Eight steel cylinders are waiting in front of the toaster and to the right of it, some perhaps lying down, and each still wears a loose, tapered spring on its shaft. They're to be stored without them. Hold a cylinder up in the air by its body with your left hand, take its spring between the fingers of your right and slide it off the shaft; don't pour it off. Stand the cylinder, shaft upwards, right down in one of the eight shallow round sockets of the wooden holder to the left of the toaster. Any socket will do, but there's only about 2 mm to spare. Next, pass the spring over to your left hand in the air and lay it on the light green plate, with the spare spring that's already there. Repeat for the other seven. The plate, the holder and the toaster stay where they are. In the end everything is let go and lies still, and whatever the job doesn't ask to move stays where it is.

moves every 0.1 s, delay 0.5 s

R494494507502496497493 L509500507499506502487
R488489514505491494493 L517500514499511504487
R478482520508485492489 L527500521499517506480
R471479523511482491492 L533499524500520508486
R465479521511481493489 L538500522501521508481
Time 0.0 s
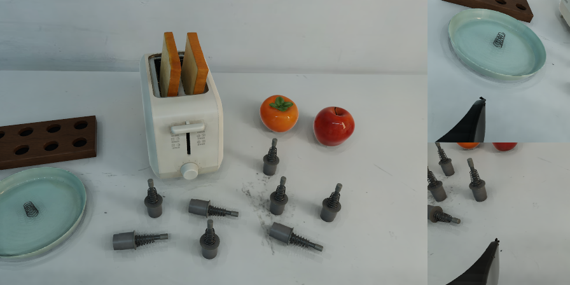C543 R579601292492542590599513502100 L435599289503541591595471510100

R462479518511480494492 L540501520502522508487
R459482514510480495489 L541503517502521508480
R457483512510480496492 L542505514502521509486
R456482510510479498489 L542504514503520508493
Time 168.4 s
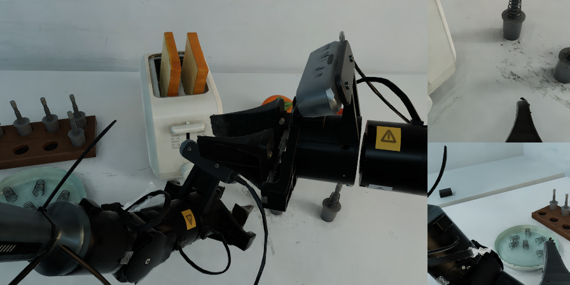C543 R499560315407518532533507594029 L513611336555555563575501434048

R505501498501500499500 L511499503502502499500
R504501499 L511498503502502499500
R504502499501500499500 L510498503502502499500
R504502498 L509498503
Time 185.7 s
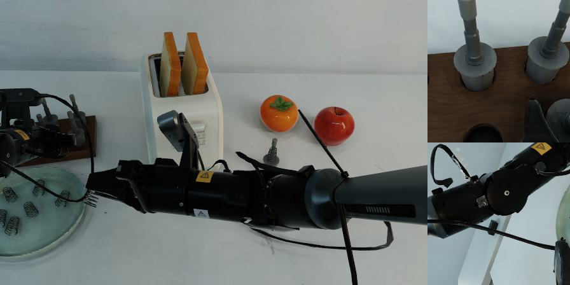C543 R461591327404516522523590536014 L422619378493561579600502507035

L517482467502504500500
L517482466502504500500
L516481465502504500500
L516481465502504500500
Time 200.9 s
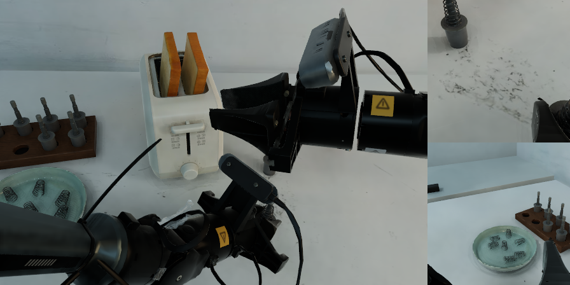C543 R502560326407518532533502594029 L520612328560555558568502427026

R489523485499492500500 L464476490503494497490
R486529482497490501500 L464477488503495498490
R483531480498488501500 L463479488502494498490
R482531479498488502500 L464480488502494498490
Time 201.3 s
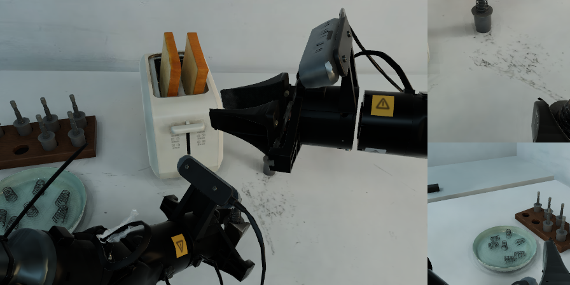C543 R502560326407519532533501594029 L508607324557554561572502431026

R486520485499491502500 L476484492502496499490
R488517486499492502500 L479486493502496499490
R488516487499493503500 L480487493502496499490
R488518486499493503500 L480487492502496498490
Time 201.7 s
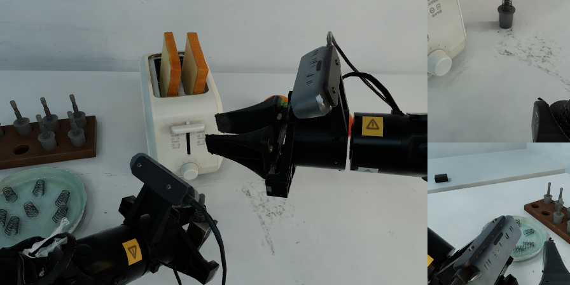C543 R499569322405521525526502597029 L496601320554553566576502436026

R490513489499494503500 L485489495502497498490
R491510491500495502500 L492492498501498498490
R492508492500496503500 L497493500
R492508492500496503500 L499493500
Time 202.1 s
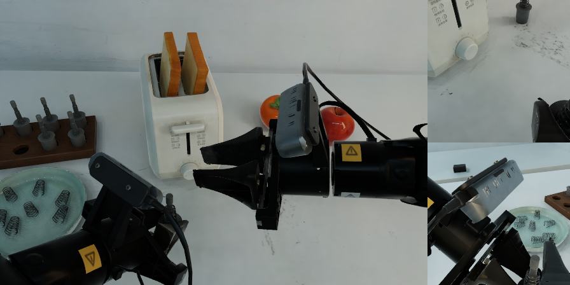C543 R496576318404521517518502598029 L488597317551553568579503439026

R492508492499496503500 L500493500502499498490
R493507492499496502500 L500492501503499498490
R493507492499496502500 L500494501503500499490
R493507492499496502500 L500495501
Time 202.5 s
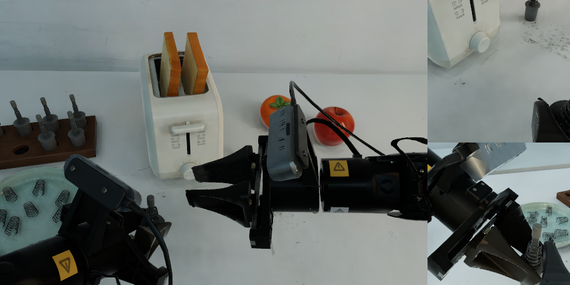C543 R495581315403521513514501599029 L484597316549554569581502441026

R494505493499497503500 L501497501
R495502494499498503500
R495500495498498502500
R496499496498498502500
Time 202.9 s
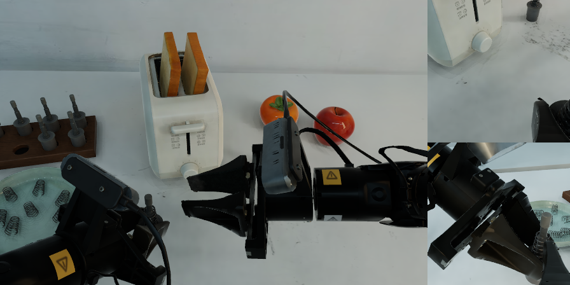C543 R493584314403520511511500599029 L484595316549552570581502442026

R496499496498498502500
R496499496498498502500
R497499497
R498498498
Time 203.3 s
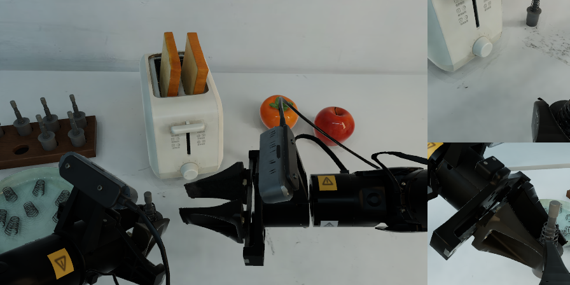C543 R493585313402520510510499599029 L484595316549551570581502442026

R499498500
hold
hold
hold
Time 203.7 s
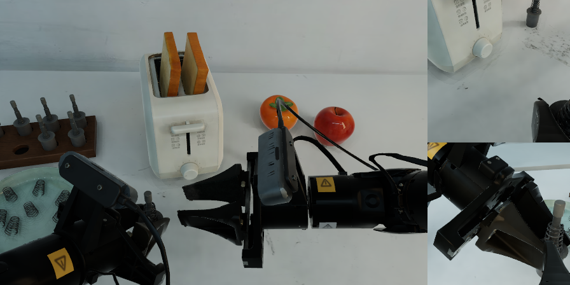C543 R492585312402519508509500600029 L484595316549551571581503442026

hold
R491501501
R483503502500500502500
R476505503
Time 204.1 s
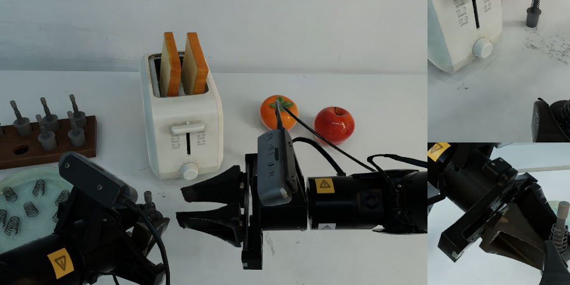C543 R492585312402519508508502600029 L484595316549551571581503442026

R473506504
R477505504
R482506504
R490505504502502499481
R496506503502501498481
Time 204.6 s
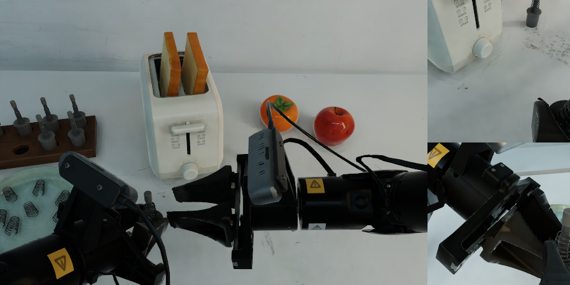C543 R487585312402516507507504600029 L484595316549551571581503442026

R499505502502501498490
R500504501
R500504501
R500504501
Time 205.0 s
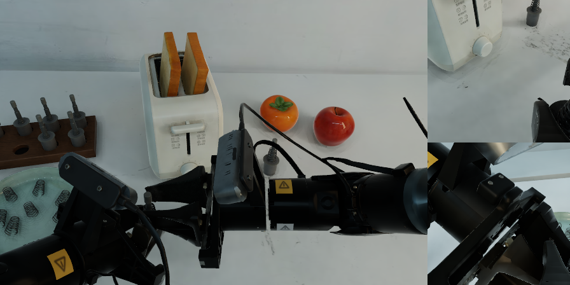C543 R480586313401515507508504600021 L484595316549551570581503442026

R501497501501500498506
R502491502
R502481501
R503473500
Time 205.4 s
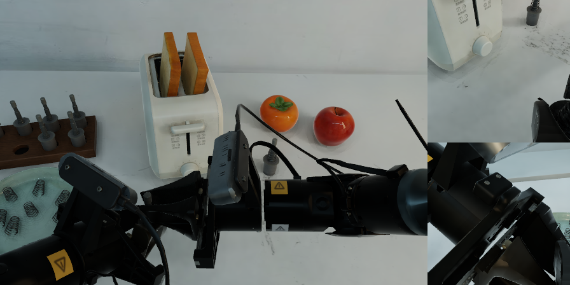C543 R480586313401515508508503600014 L484595316549552570581503442026

R503465499
R503462499
R503461500
R503462500 L499502499
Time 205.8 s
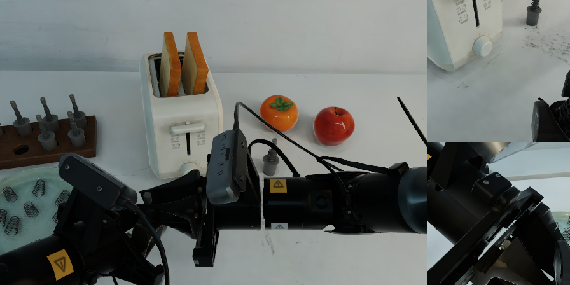C543 R480585313402517508508502600014 L484595316549551570581503442026

R500476501497501500500 L493502503499497500490
R497488501495501500500 L487502508499495500490
R496497504492502500500 L474503512499491501490
R494500504491502500500 L464504515498487501490
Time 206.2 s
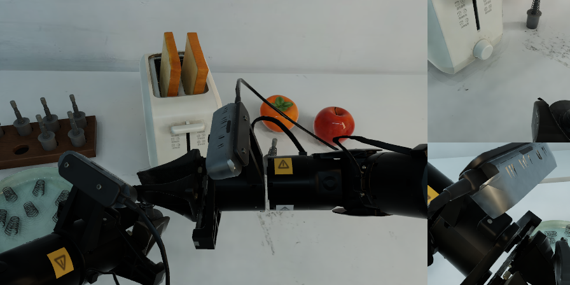C543 R480575313402516508508502600014 L484594316549551571581502442026

R492502505488502501500 L460507513497486501490
R490504507486503501500 L458509510497486501490
R490504508485503501500 L458509513497485501490
R490503509485504502500 L460509517497485501490
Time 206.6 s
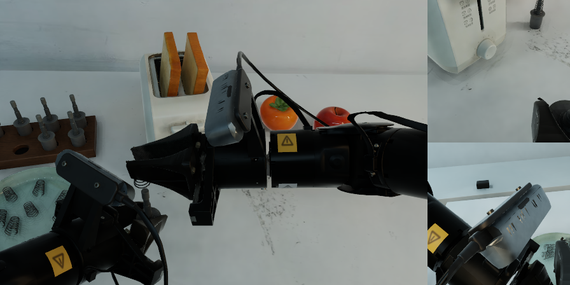C543 R479569314402516508509506599014 L481594318546551573584502445026

R490503509485504502500 L462508521498486501490
R490503509485504502500 L463509525498486500490
R491503508485504502500 L463507527498486500490
R491504508485503502500 L464505528499487499490
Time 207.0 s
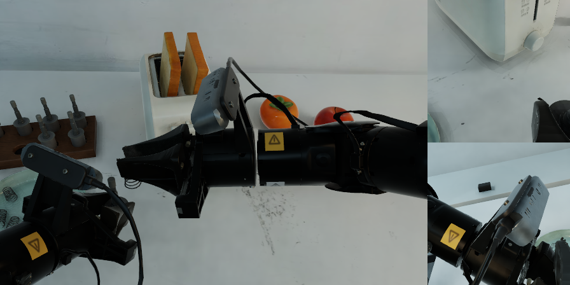C543 R476571316402517508512521597014 L467596324532553578592503461026

R492505508485503502500 L464504527500487500490
R492505508484503502500 L464504526500487500490
R493505508484503502500 L463504525500488500490
R493505507485503502500 L461504525500488499490
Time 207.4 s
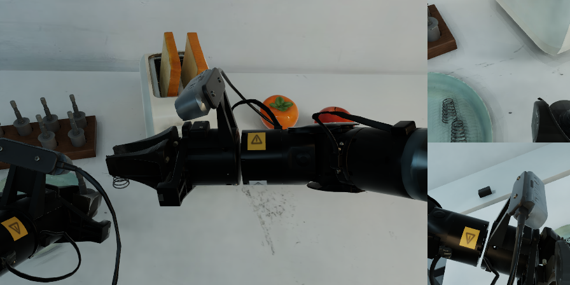C543 R473572318402517509515534593014 L456600330520556580597502474026

R493506507485504502500 L461504525500488499490
R492506507485504503500 L462503524500488500490
R492506508485503503500 L462502524500489500490
R491506508485503503500 L461502524499489500490
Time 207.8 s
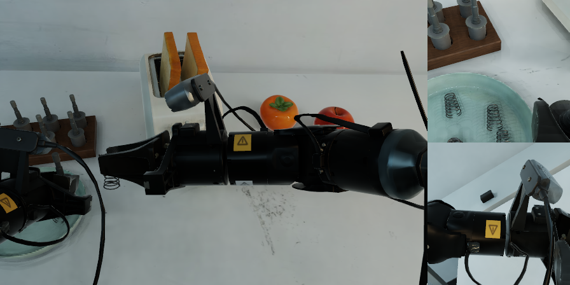C543 R470575320402517509517549585014 L445602339509557582599503487026

R491505508485503502500 L461502524499489499490
R490504508485503502500 L462503523498490499490
R489504508485504502500 L461504523498490499490
R488505508485504503500 L462504523498491499490
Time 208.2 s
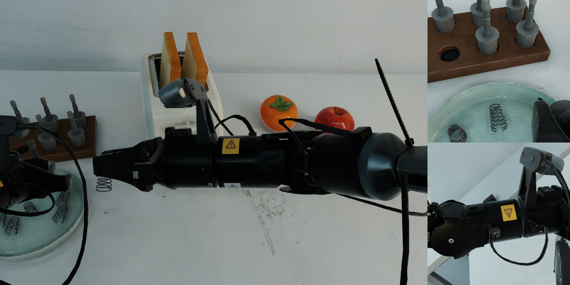C543 R467578322402517510519563575014 L433603347499558582600503500026

R488505508485504503500 L462505522498491499490
R488504509486504503500 L463505522498491499490
R492502507490503502500 L474504514499494499490
R493500506492503502500 L477505512499495499490
